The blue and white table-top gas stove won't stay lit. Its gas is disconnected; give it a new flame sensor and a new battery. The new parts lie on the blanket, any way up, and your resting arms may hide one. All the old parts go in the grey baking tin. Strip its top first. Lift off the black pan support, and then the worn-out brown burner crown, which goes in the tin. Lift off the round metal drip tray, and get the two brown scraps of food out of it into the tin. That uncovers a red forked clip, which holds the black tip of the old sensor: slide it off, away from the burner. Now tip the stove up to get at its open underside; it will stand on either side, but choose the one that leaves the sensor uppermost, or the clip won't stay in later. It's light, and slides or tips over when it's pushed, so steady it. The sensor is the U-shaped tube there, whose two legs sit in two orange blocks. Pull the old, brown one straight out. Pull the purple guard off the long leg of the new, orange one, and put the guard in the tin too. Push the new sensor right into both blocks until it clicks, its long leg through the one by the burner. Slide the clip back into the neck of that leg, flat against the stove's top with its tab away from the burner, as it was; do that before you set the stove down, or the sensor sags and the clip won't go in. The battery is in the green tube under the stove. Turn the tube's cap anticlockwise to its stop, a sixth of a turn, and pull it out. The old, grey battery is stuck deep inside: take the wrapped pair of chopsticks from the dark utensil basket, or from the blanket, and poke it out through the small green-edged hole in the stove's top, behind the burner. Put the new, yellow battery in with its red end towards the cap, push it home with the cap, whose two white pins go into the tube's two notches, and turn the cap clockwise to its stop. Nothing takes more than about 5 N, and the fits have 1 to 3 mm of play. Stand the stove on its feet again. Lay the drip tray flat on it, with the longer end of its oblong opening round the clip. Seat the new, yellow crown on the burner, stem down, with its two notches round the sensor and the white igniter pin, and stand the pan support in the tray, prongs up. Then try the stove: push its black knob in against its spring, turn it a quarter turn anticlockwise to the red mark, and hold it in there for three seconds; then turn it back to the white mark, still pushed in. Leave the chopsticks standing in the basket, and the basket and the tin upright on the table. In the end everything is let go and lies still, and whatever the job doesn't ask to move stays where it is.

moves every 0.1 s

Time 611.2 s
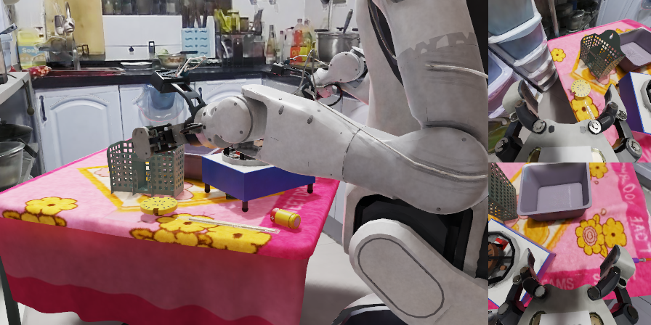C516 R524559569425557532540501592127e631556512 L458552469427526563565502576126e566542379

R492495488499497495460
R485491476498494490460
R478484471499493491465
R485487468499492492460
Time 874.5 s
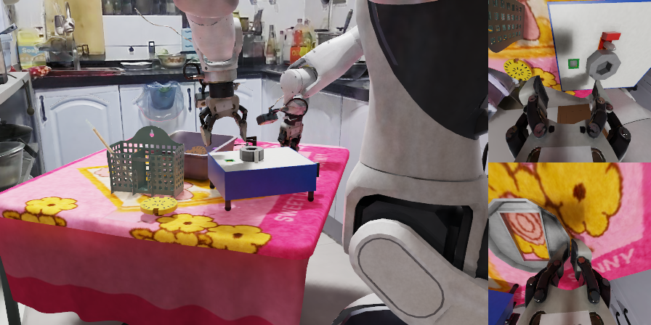C516 R537598601486598516573499568003e609491577 L491567507505600507596493528086e489479429

L474505489501499500507
L469506487502500500507
L462508484
L474506489
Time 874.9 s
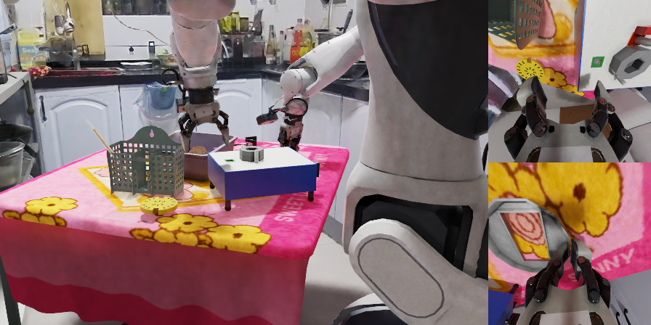C516 R537598601486598516573499568003e609491577 L480569503506599509596492527092e487480424

L477509489503499501505
L473513485505501502505
L469516479505500502500
L480510487503500501500
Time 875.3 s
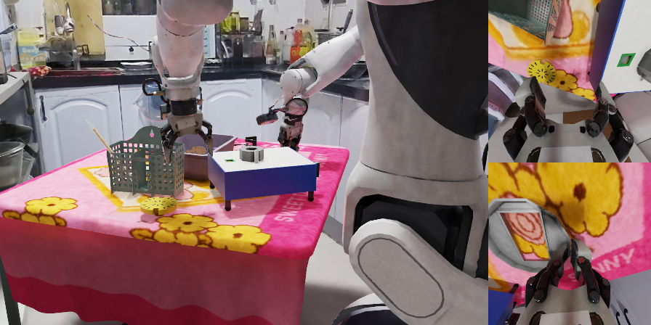C516 R537598601486598516573499568003e609491577 L471574497504599515596492525097e486482418

L482513486504501502500
L480518484507502504500
L478523477506502504500
L486516484504502503500
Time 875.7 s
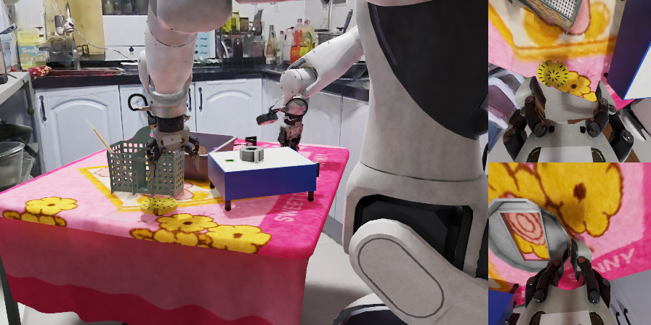C516 R537598601486598516573499568003e609491577 L463581491500597523598495521097e486484411

L489513487504501503506
L489512489505502503506
L490513487503501502500
L491510490503501502500
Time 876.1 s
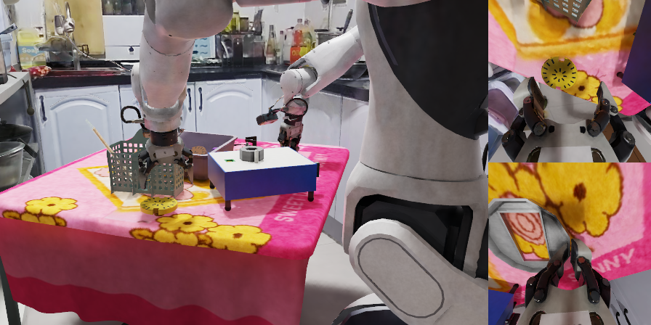C516 R537598601486598516573499568003e609491577 L460586487497596528598498518102e486486406

L492508492503501502500
L493506493
L495505495502500501500
L494504495
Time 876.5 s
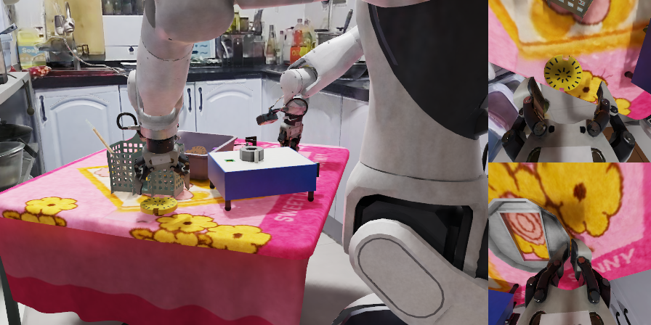C516 R537598601486598516573499568003e609491577 L458588486496595531599499517102e486487404

L494505493501500501500
L495504495502501501500
L494504495
L495502496
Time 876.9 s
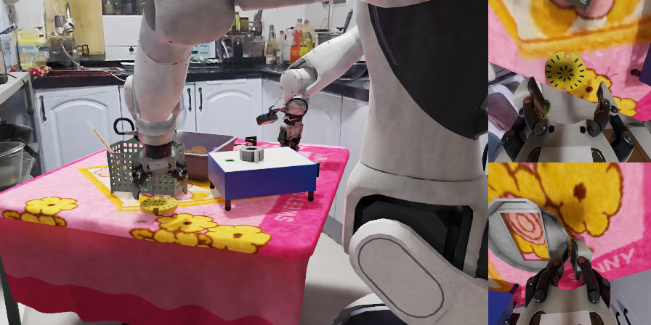C516 R537598601486598516573499568003e609491577 L457590484496594533599499515102e486488403

L496500498
L497499499
L497499499
L497499500
L497499500
L498499500
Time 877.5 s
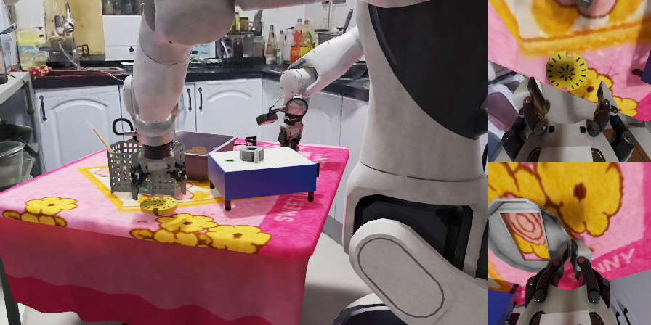C516 R537598601486598516573499568003e609490577 L456590484495594533599499516102e486488403

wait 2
R500490500 L496507503500499502500
R500480500 L493515505499499503500
R498470497500502501498 L497519505
R498465493500503500498 L498518504
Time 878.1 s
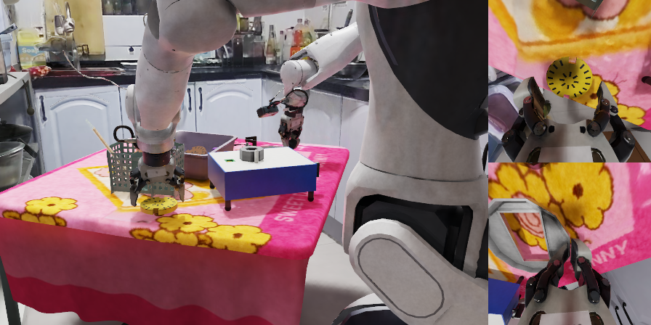C516 R537590599487598516575499566003e611487578 L455595486493594532599502517102e486491407

R497471492 L499513503
R495475486501504501498 L499507501500499500460
R497476478501507500498 L499502501500500500460
R493474472501506500498 L499500500500500500460
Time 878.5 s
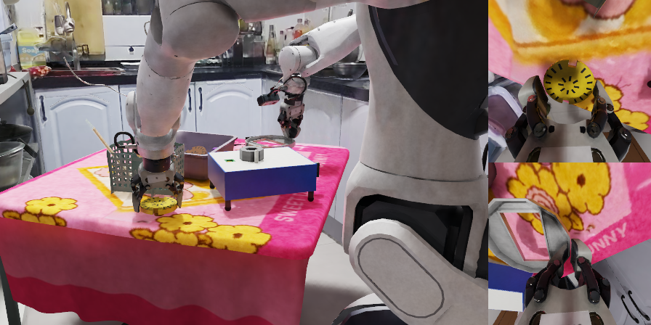C516 R537580592490598519580497560003e613482578 L455598486493595532599502517088e487492408

R493481481501504500498e496487499 L499500500500500500460
R494481480500504500498e494485498 L500500500500500500460
R497477479502506499498 L500500500500500500460
R494475474502506499498
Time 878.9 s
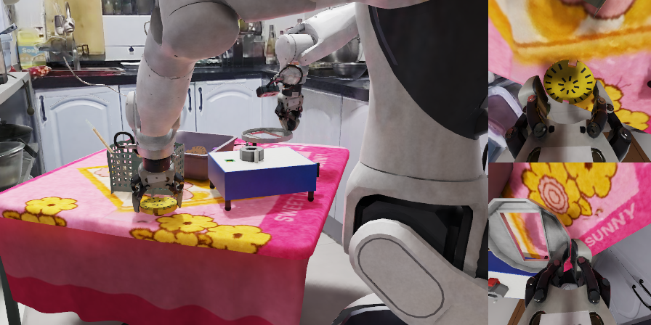C516 R535572582492598519585497553003e610475577 L455598486493595532599502517088e487492408

R496481485502503499498
R498482487503503499498
R498482477502506499498e478462482
R495478473503504499498
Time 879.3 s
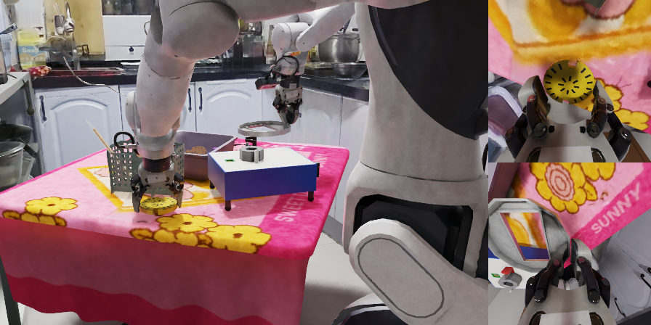C516 R533564572495598521589495546003e602460571 L455598486493595532599502517088e487492408

R497485486503502499498
R496488482502502499498e484479484
R495487474501505498498e480475479
R493484471502504499498
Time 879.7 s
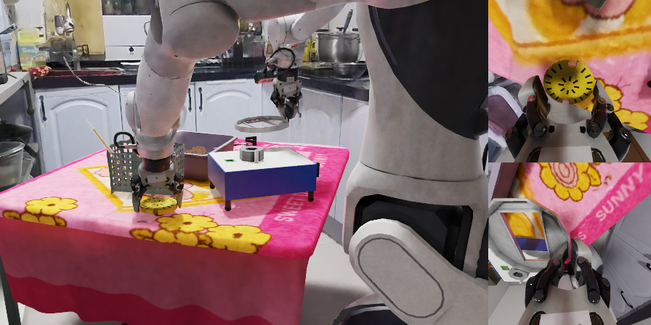C516 R532559562499597522591492541003e594451564 L455598486493595532599502517088e487492408

R495489484
R495492479501501499498e483479476
R494492471501503499498e476473465
R492489471503502499498
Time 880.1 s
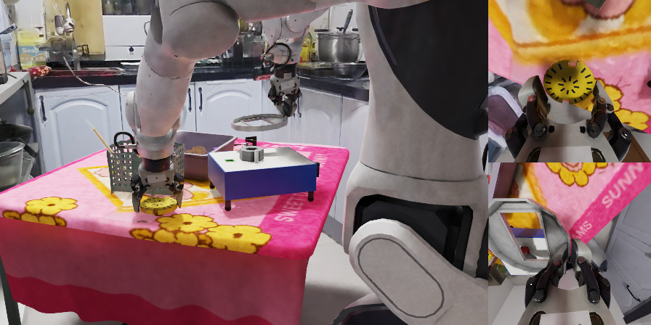C516 R530556551501597523592490537003e587444554 L455598486493595532599502517088e487492408

R495493482
R494495479501501499498e484483468
R493495471e480481457
R491493470502501499498
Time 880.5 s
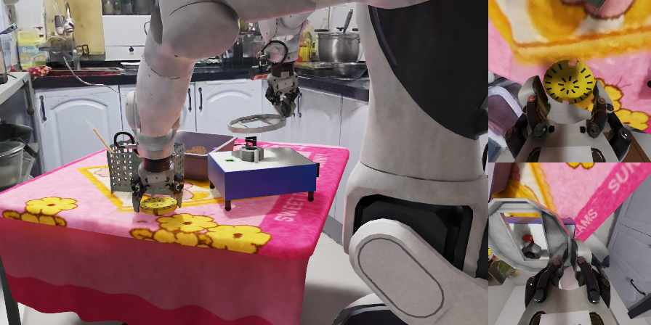C516 R528554539504597523593488535003e580438541 L455598486493595532599502517088e487492408

R493495480
R492496477501501500498e489491466
R492496472e488490459
R492495474502501499498
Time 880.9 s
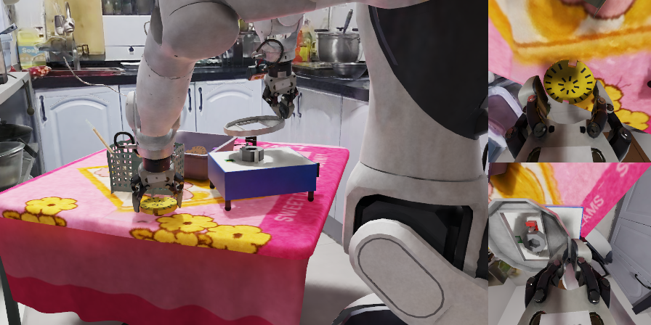C516 R526553528506597523594486533003e575435528 L455598486493595532599502517088e487492408

R493495479
R494496488
R495503493
R496508494
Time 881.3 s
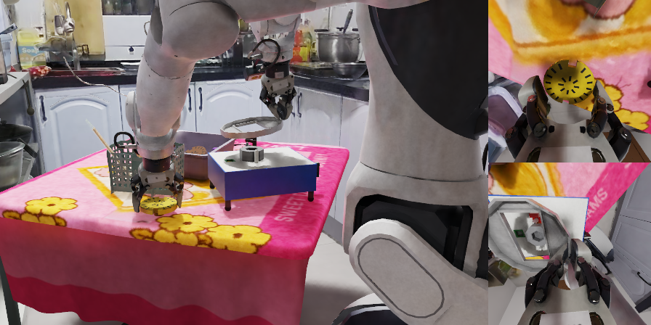C516 R524554523507597524594486532003e573435523 L455598486493595532599502517088e487492408

R498510493500501500498
R498508495
R497506497
R497505498
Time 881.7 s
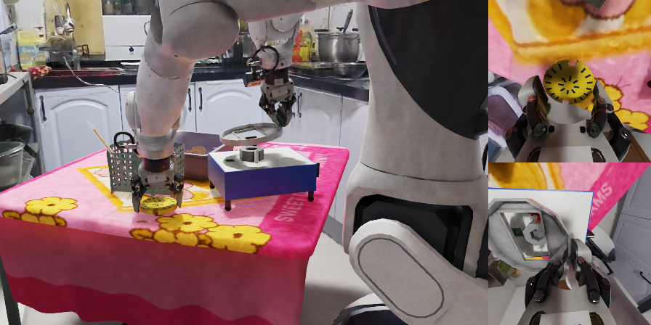C516 R524557520507597524594485532003e570437521 L455598486493595532599502517088e487492408

R498505498
R498506498e496507506
R498506498e495507507
R498503496
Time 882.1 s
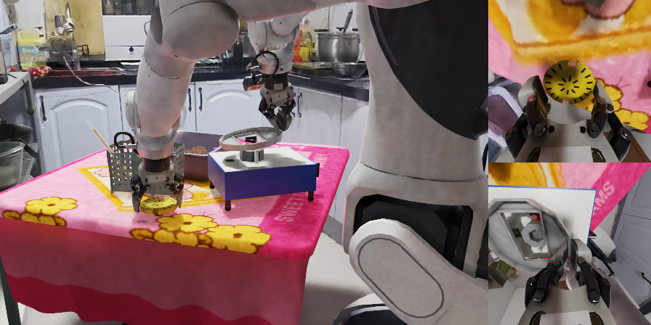C516 R524559520507597524594485531003e569439522 L455598486493595532599502517088e487492408

R498500498
R498499500
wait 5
R499501501500502500498
R499503502
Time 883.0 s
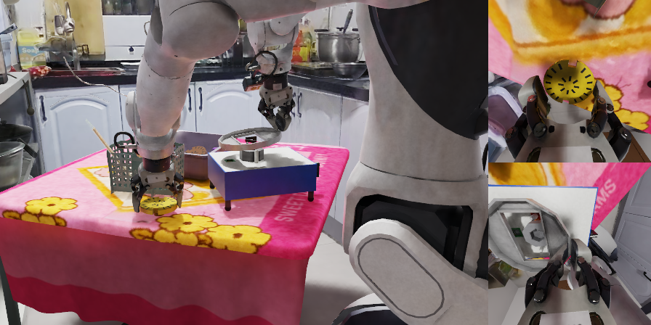C516 R523560519507597524594486530003e568440522 L455598486493595532599502517088e487492408

R500510503
R502516502
R504512503
R506505504e500505513
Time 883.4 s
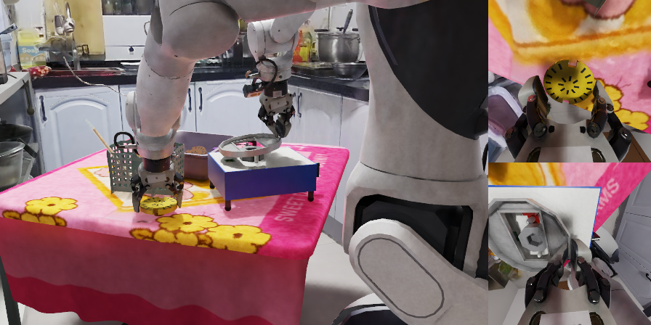C516 R524564520507597524594486530003e567442523 L455598486493595532599502517088e487492408

R506502505e502504515
R507503502
R505504501
R505505501
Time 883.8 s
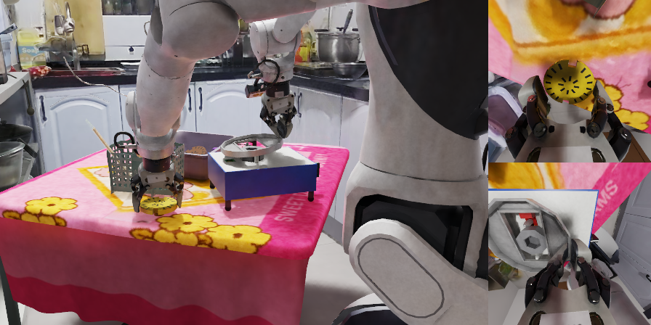C516 R524564521506597524595486530003e567442527 L455598486493595532599502517088e487492408

R505506501
R504507502
R504509502500500503498
R503512501499500507498e503504516
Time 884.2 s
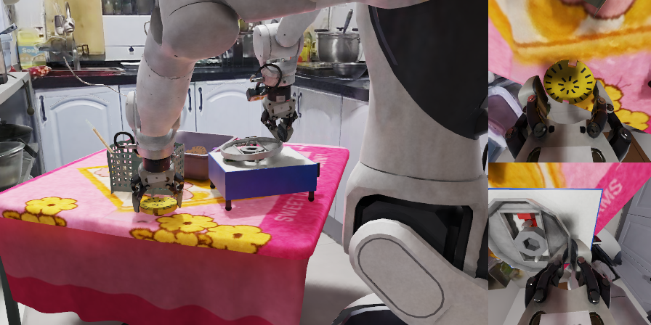C516 R525567521502597523595490530003e567443528 L455598486493595532599502517088e487492408

R504511501498500507498e505505521
R504510499497500506498
R503507500498500504498
R503507500
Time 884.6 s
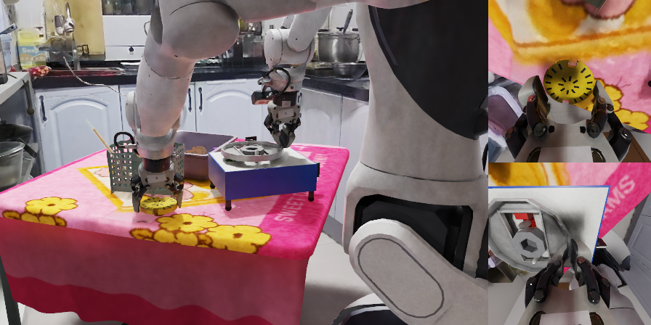C516 R525570521494598521595499530003e568445533 L455598486493595532599502517088e487492408

R501507501
R500508500
R499508500
R500505501
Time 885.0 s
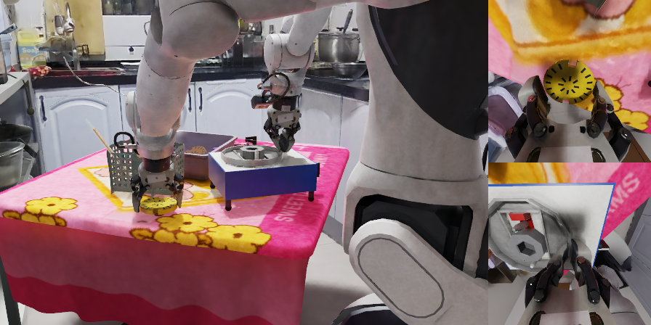C516 R525573521495598520596499530003e567447534 L455598486493595532599502517088e487492408

R501502502
R500501501e500503505
Re500503505
hold
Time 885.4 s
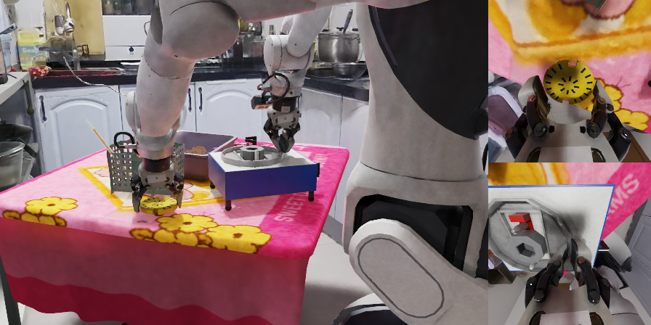C516 R525573521495598521596499529003e567448535 L455598486493595532599502517088e487492408

hold
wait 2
R501500500500500500520 L500490500
R501500500500500500520 L500480500
R501501500500500500515 L501468503501499501490
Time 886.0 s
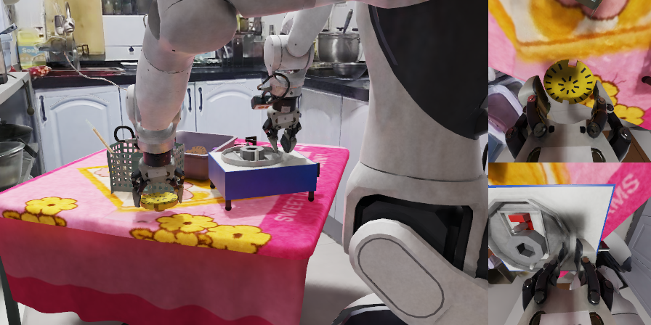C516 R525573521495598521596499530020e567447535 L455593486493595531599502517088e486490407

L504463506501498501490
L504474506
R502483497 L515475512501495501490
R503465495 L527471517500491501490
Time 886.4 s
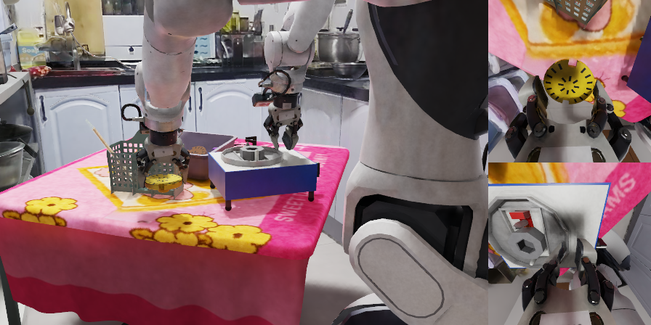C516 R526569520495598521596498529021e569445535 L459583488489595530597503525088e485485404

R498471506501497502500 L532468523501493501490e499495499
R496486517501495502500 L527472520501494501490e500498500
R500494521501496500500 L526477517502494500490
R498500528502496501500 L525479516501495500490
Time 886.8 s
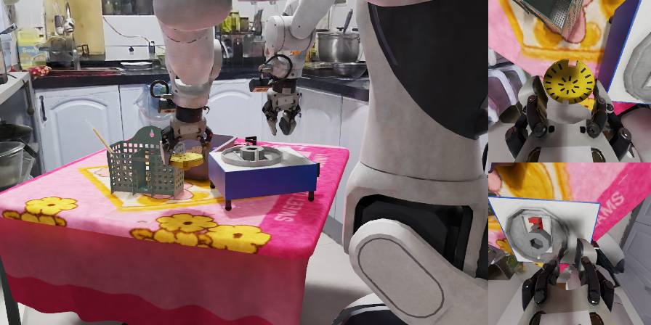C516 R524563527491597522593500536021e574441538 L470573495485594530594504535088e485483404

R497506533502494501500 L525478516501496501490
R498509536502494501500 L524477517501495501490
R500506523 L516485511
R500506523501497500500 L517487512501499500490
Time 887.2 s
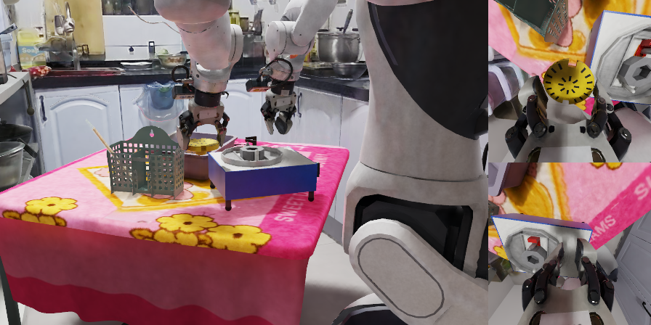C516 R522565538487596524590501544021e577443544 L478566500482594529591504541088e485481408

R496508530501494501500 L522487513500497500490
R497509537502495501500 L528484518500498500490
R500506523 L518489512
R499506523501497501500 L518491512e501504509
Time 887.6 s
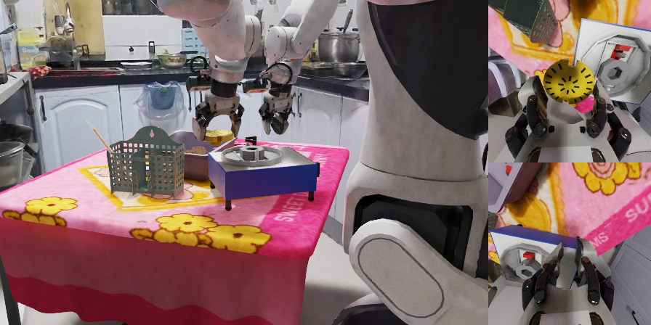C516 R521567550484595525586501551021e578446549 L486561505481594528590505544088e485480414

R496507530501494502500 L523491514e502506513
R498509537502495501500 L532491518501501498490
R500506524501497500500 L520494512
R500506524501497500500 L519495511
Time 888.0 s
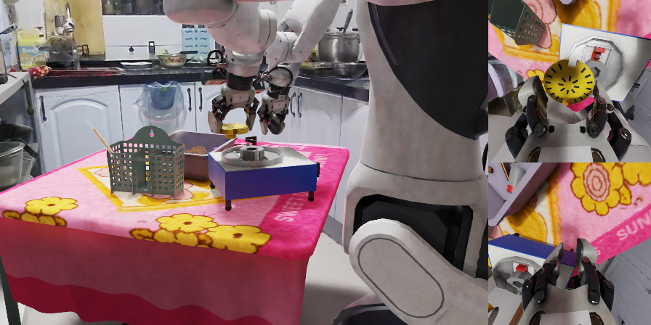C516 R519570561480595525582502558021e580448552 L496559511482594529590504544088e486482419

R497507530502494501500 L525495514501500499490
R497509537503494501500 L531493518
R500506524501497500500 L520495511
R500506524501497501500 L512507506
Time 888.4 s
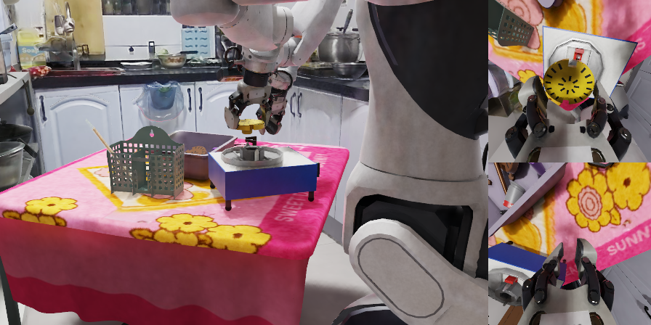C516 R517572572476593526576502564021e580450554 L505558516483594530590502544088e488483425

R497507531502495502500 L508517505500501499490
R498509538503495501500 L510523505
R499506524502497500500 L505514503
R500506524501497500505 L502505501
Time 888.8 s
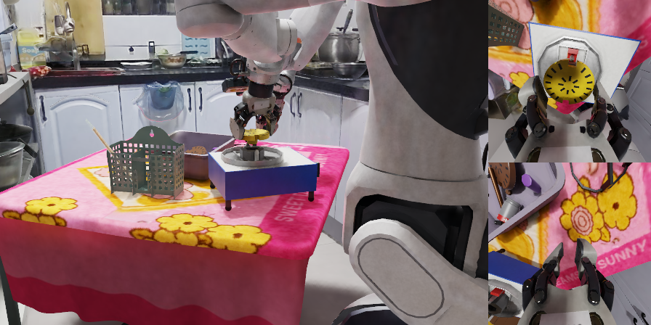C516 R516575583472592527571502570022e580454557 L508564517485594529590501543088e489487427

R497507530501494501505
R498508539503494501500
R500506525502497500500
R500506524501497500500
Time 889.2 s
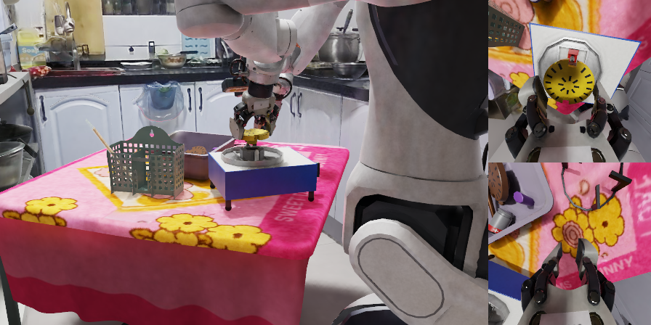C516 R514577595468591526566501575025e580458559 L508564517485594530590501543088e489487427

R497508530502494501500
R498508537503494501500
R500506525501496501500
R500505521501498501500
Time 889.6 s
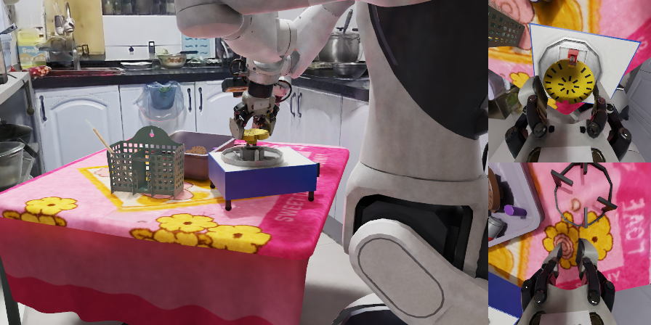C516 R512579606464590526559501580025e580464561 L508564517484594530590501543088e489487427

R500505519501497500500
R500505518502497500500
R500504515
R500504512501498500500
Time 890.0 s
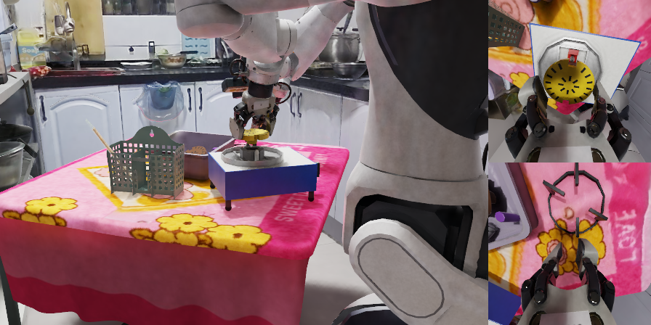C516 R512581612462589526556500583025e579468562 L508564517484594530590501543088e489487427

R500503510
R501502509
R501502507500499500500
R501502507
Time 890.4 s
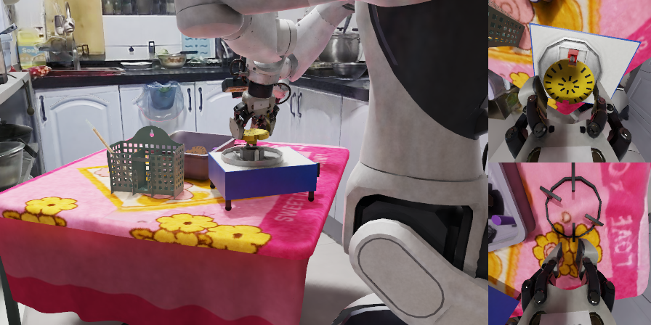C516 R511581615461589525555500584025e579470563 L508564517484594530590501543088e489487427

R502503508501499500500
R501502506
R501501503
hold
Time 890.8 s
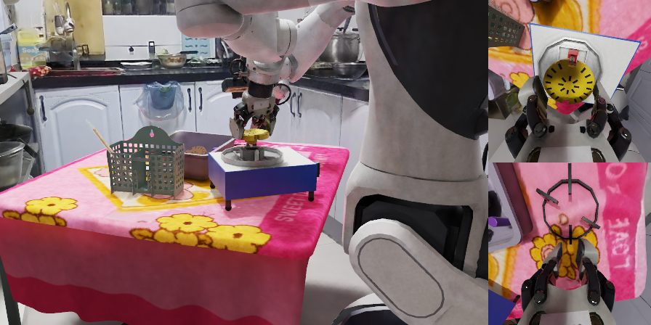C516 R511582617461588526554499584025e579472563 L508564517484594530590501543088e489487427

hold
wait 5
R497508503500499499500 L501503498
R495515505 L501506497499499500490
R495512502 L501505496
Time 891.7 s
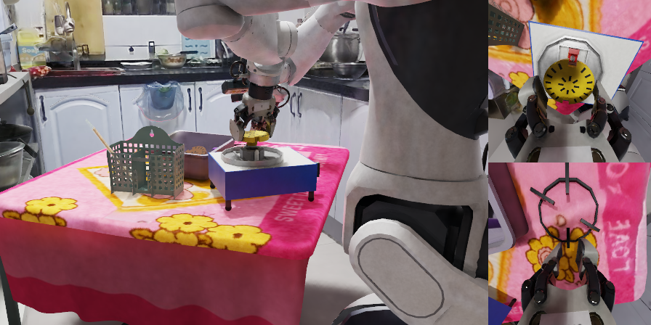C516 R511585618462589526553498585026e578476563 L508565517484594529590502543088e489487427

R495510501 L501506498
R494509502 L500507499
R495510502499499500500 L500508499
R495508501 L500506500
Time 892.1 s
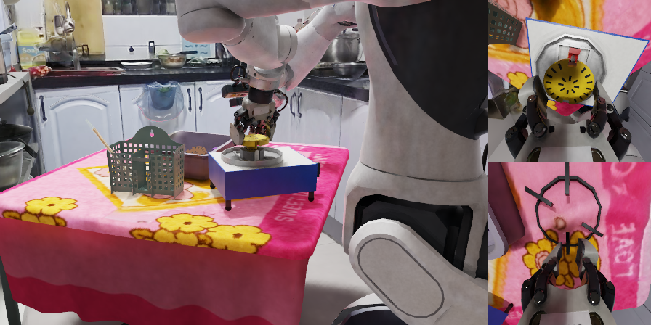C516 R509589619462589525553499585026e577481563 L508567516484594529590502544088e490489427

R496504501 L501504500
R498502499500500500474 L501505500
R498500498500500500474 L500507499
R498500498500500500486 L500508499
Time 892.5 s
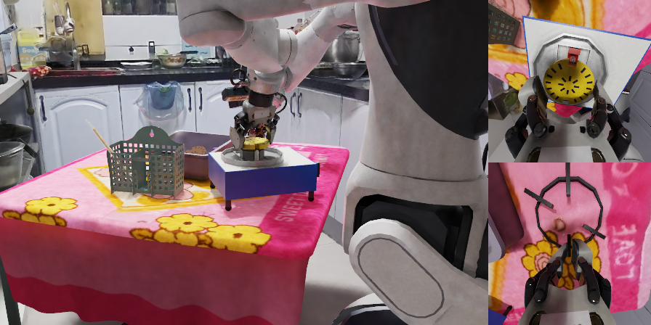C516 R509590620462589525553499585006e577483563 L508570517484594529590502544088e490490428

R499500499500500501494 L500507499
R499500499500500501494 L501504500
R499500499499500500494
hold
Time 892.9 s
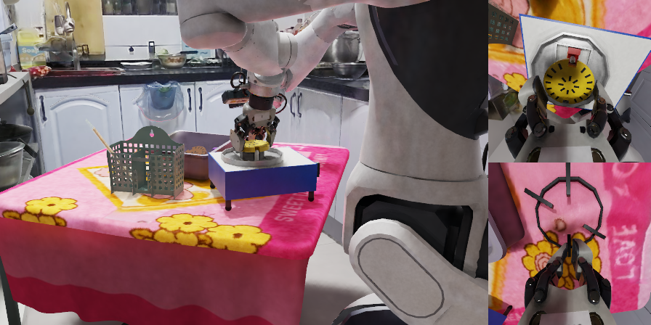C516 R509590619462589525552499585006e577483563 L508571517484594529590502544088e490491428

hold
hold
hold
R500490499 L500500499500500500514
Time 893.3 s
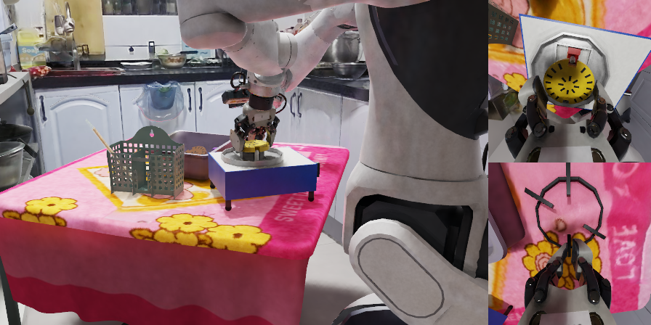C516 R509589619462589524553499585006e577482563 L508571517484594529590502544089e490491428

R500480499 L500500499500500500511
R501468503 L500500499500500500509
R504463504502499501494
R504470504
